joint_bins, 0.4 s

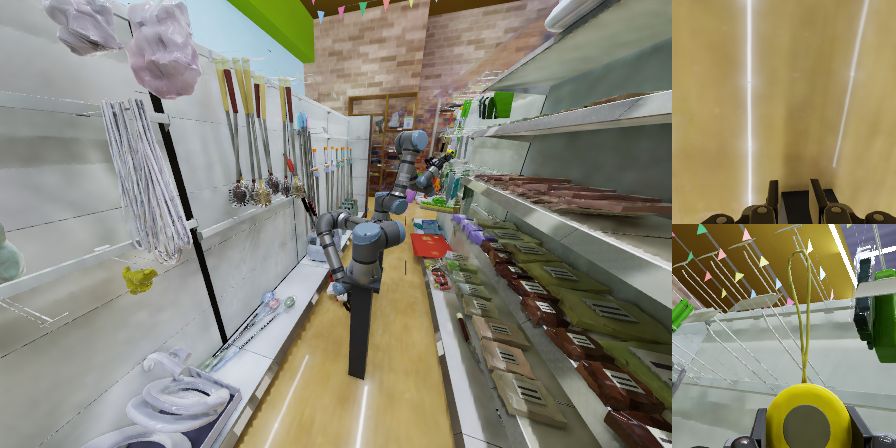R joints 133 -103 -134 95 90 -23, -426 -578 1047, -57 -53 62, -46 84 30, 53. L joints -130 -187 -123 23 95 46, 75 157 77, -16 25 -95, -99 -7 15, 24. Camera -112 1117 1093, 29 -89 -37, -95 -31 0

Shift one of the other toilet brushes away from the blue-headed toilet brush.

44 138 112 108 195 162 37 175 133 137 143 150 180 70
